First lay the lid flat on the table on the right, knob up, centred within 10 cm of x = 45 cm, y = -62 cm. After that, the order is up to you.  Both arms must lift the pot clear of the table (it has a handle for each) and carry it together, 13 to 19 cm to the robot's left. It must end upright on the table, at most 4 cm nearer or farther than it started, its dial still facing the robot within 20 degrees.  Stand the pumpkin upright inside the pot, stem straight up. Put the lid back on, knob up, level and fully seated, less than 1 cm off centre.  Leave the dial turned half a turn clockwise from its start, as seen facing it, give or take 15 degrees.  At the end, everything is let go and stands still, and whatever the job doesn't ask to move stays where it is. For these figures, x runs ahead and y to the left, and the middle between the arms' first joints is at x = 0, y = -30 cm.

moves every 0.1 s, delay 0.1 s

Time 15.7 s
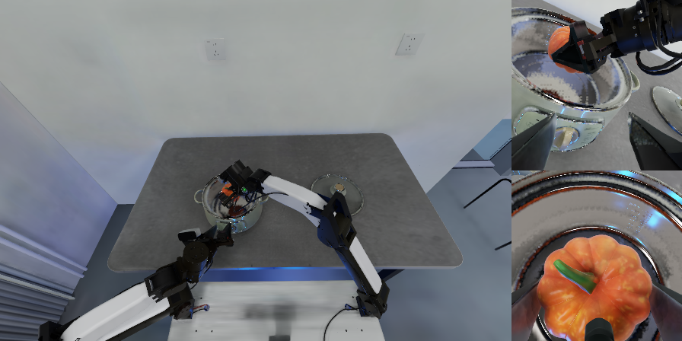C549 R470682373455580539564500577079 L472670330530536588588455489053

R489530505 L500533493500489521489
R494527502 L497533492505491524493
R497519500 L493526492510493524491
R498514501 L492519493512495522494
R498510501500500501514 L493509496511497515495
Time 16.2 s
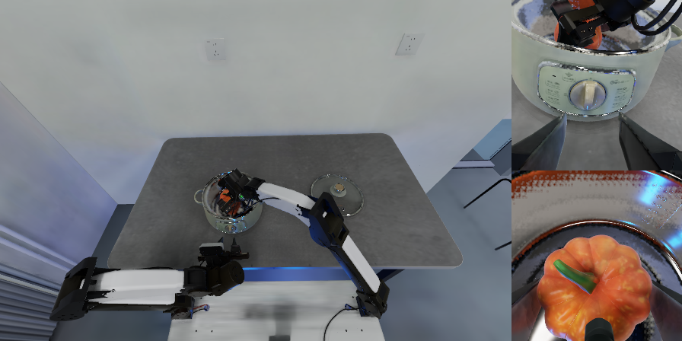C549 R468691374454580539564500577079 L473684326506537593600491497038

R498508500499500500510 L493504497509498510500
R499507500499500500507 L495500499506499504500
R499506499 L496499500503499502500
R500507499 L497498501
R499507499 L498498501
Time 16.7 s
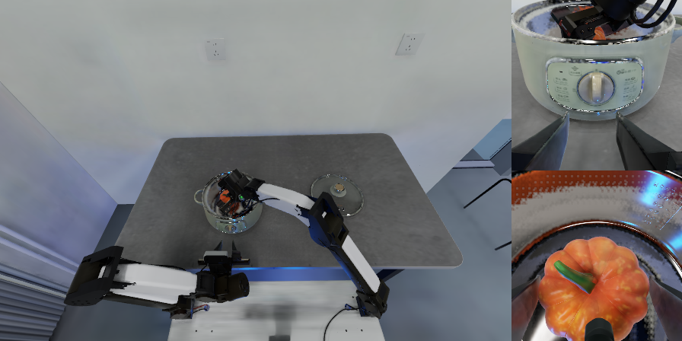C549 R468691375454579539564500577087 L472686325503531595600499497037

R499506500 L498499500
R499506500 L498499501
R499506499 L497498501
R499506499 L497498501
R499506499 L497499501
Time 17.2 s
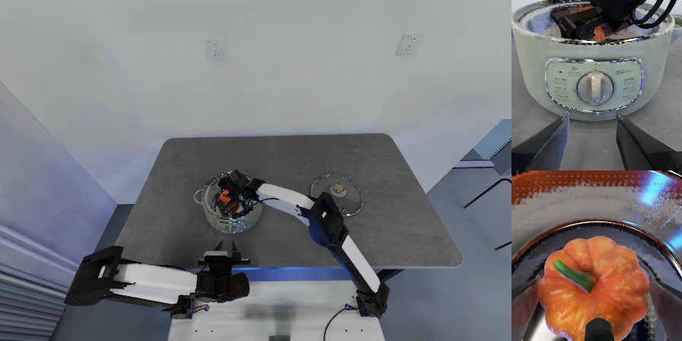C549 R468691375454579539564500577087 L472686325504531595600498497037

R499506500 L497499501
R499506499 L497499501
R499506499 L497499501
R499507499 L497499501
R499506499 L497499501
R499506499 L498499500
R499507499
R499507499
R499506499
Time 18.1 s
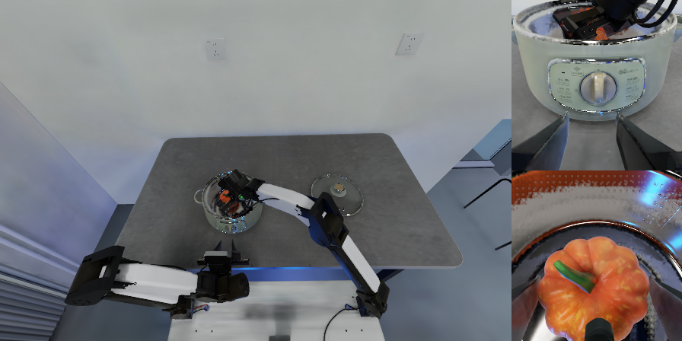C549 R468691375454579539564500577087 L471686325502531595600501497037

R499507499
R500507499
R499506499
R499506500
R499505500
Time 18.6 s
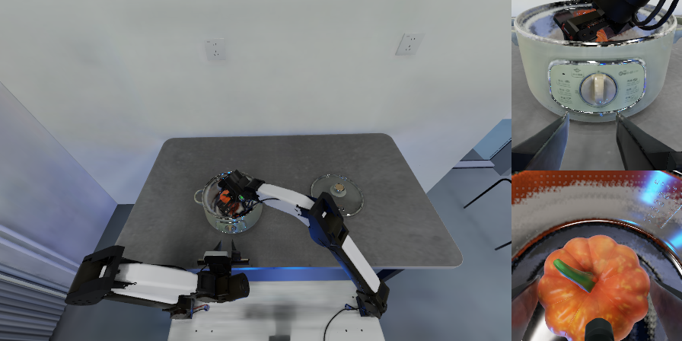C549 R468691375454579539564500577087 L471686325502530595600501497037

R499506500
R499506500
R499506499
R500506499
R500507499
R499506499
R499505500
R499505500
R500502499 L502502506
R500498499 L504504512
R502488498 L506507518499500500494
